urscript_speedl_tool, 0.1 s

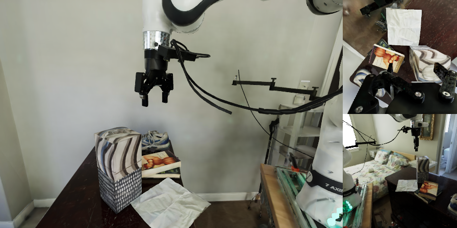R -48 116 520, 0 100 0, -64 0 -77, 88. Camera 477, 1 27 96, 100 -5 0

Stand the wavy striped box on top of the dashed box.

speedl(in_tool([0.011, -0.002, -0.007, 0.00, 0.00, 0.00]), a=5)
rq_move(0)
